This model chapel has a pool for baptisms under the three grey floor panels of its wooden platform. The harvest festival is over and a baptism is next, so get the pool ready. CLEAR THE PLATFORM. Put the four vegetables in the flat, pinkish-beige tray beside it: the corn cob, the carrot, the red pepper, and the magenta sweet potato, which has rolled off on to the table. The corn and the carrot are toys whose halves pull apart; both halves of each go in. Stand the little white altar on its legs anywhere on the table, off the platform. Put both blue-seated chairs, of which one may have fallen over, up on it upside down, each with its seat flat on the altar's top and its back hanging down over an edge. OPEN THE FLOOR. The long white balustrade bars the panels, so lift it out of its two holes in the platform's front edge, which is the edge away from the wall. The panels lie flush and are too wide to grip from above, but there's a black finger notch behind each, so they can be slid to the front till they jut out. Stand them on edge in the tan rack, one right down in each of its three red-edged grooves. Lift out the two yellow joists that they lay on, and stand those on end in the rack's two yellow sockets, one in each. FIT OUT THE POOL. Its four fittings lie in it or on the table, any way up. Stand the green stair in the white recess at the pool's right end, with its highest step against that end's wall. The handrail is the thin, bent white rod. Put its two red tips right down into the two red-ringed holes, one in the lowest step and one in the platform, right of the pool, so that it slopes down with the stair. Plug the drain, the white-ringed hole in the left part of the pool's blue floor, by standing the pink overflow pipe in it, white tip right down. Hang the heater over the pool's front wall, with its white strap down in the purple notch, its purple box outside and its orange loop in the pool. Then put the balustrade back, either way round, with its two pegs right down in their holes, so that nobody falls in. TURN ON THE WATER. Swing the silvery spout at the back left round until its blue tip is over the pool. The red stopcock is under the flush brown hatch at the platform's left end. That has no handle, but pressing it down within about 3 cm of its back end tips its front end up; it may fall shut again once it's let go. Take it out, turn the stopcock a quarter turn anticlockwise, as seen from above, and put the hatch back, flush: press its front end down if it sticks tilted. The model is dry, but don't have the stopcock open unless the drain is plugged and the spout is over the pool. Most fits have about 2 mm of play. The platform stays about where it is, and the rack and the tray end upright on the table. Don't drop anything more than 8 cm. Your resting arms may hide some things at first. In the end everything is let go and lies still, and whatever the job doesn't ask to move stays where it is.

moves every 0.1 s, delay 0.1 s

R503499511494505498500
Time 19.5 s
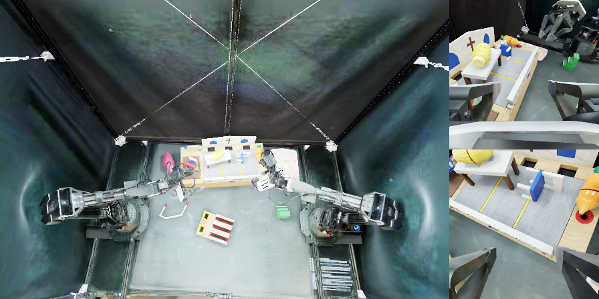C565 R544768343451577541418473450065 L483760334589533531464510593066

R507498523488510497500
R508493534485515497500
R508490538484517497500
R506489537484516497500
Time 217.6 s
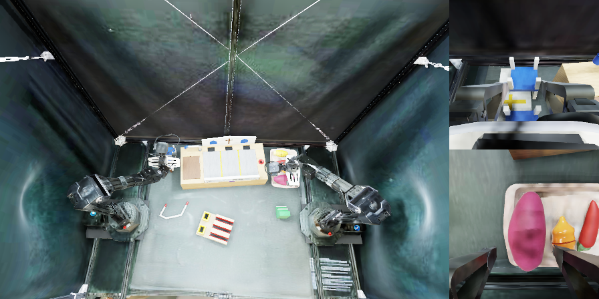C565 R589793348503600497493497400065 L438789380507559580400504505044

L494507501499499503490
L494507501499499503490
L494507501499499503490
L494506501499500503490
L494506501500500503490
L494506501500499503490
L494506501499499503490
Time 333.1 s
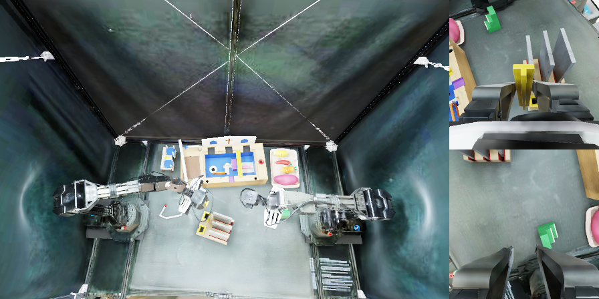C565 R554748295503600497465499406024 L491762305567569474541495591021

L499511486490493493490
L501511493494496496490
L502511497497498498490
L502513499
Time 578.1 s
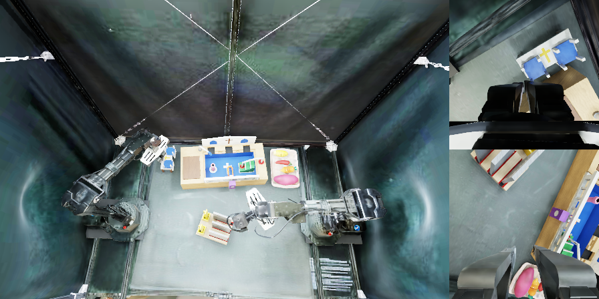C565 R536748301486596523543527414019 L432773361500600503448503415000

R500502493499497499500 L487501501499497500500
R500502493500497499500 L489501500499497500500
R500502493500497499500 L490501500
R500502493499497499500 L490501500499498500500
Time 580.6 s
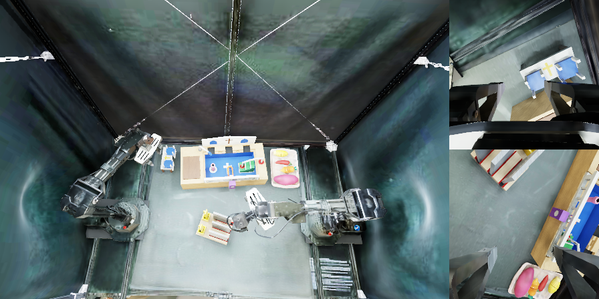C565 R536748301486596523543527414064 L425772363500600503454503411059

R500502493499497499500 L499501498
R500502493500497499500 L499501498
R500502493500497499500 L498501498
R500502493499497499500 L498502498
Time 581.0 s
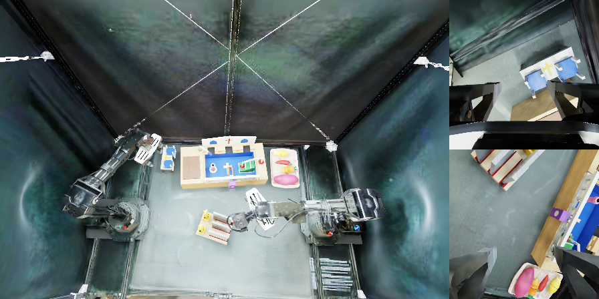C565 R536748301486596523543527414064 L425772363500600503454503411065

R500503492499497499500 L498502498
R500502493499497499500 L499502498
R500502493500497499500 L499501498
R500502493500497499500 L498501498
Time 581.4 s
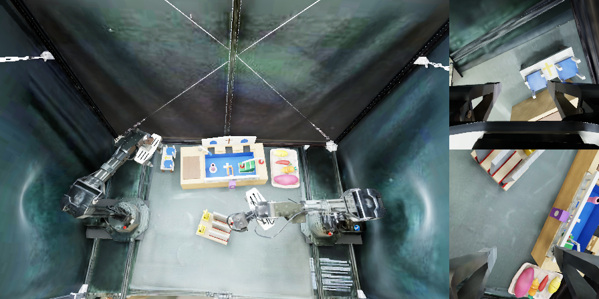C565 R536748301486596523543527414064 L425772363500600503454503411065

R500502493499497499500 L498501498
R500503493499497499500 L499501498
R500502493499497499500 L499501498
R500502493500497499500 L498501498
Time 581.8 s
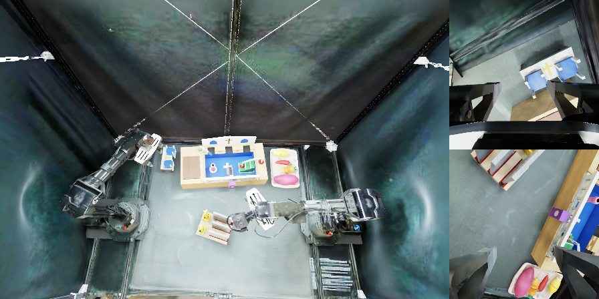C565 R536748301486596523543527414064 L425772363500600503454503411065

R500502493500497499500 L498501498
R500502493499497499500 L499501498
R500503492499497499500 L498501499
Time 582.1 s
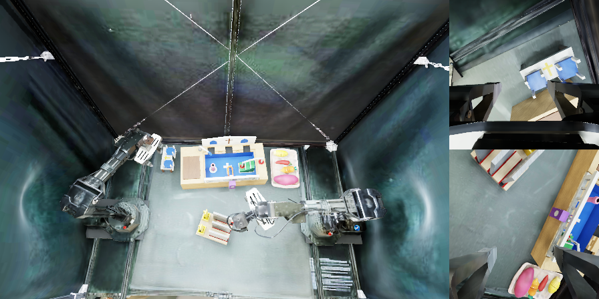C565 R536748301486596523543527414064 L425772363500600503454503411065

R500502493499497499500 L499501498
R500502493500497499500 L499501498
R500502493500497499500 L498501498
R500502493499497499500 L498501498
R500503493499497499500 L499501498
R500502493499497499500 L499501498
R500502493500497499500 L499501498
R500502493500497499500 L499501498
R500502493499497499500 L498501499
R500503493499497499500 L498501499
R500502493499497499500
R500502494500497499500
done
